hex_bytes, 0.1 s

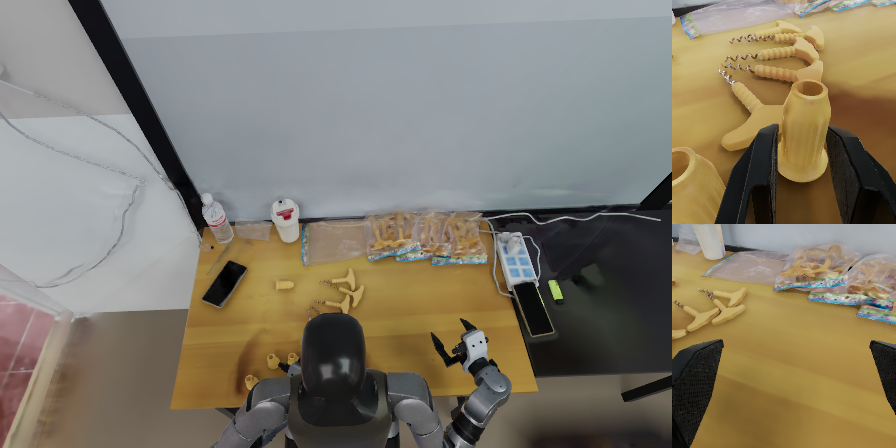R 259 970 340, -40 26 88, 91 2 41, 82. L -91 1113 317, 42 21 88, 90 3 -43, 24. Camera 1152, -2 82 57, 100 2 0

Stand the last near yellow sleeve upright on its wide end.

8008008008008008000007F07FD801800800800D3E
